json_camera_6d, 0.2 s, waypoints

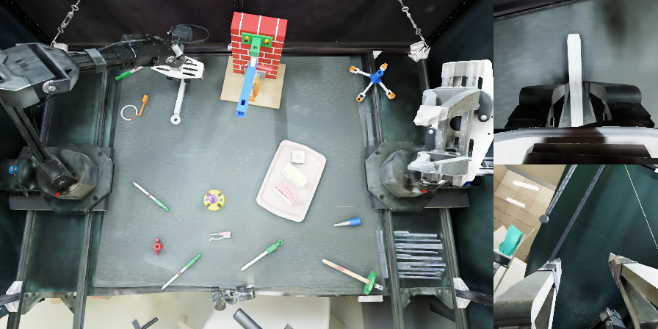R 187 -21 316, -76 30 -58, -12 -94 -32, 41. L -202 -275 950, 2 -1 100, 98 19 -1, 14. Camera 877, 1 -23 -97
{"right": {"position": [0.187, -0.021, 0.316], "rotation": [0.643, 0.167, -0.747, -0.123, -0.941, -0.316], "gripper": 0.041}, "left": {"position": [-0.202, -0.275, 0.950], "rotation": [0.190, -0.982, -0.017, 0.982, 0.190, -0.013], "gripper": 0.014}}

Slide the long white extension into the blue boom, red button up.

{"right": {"position": [0.181, -0.023, 0.318], "rotation": [0.632, 0.161, -0.758, -0.127, -0.943, -0.306], "gripper": 0.042}, "left": {"position": [-0.204, -0.275, 0.949], "rotation": [0.193, -0.981, -0.016, 0.981, 0.193, -0.007], "gripper": 0.000}}
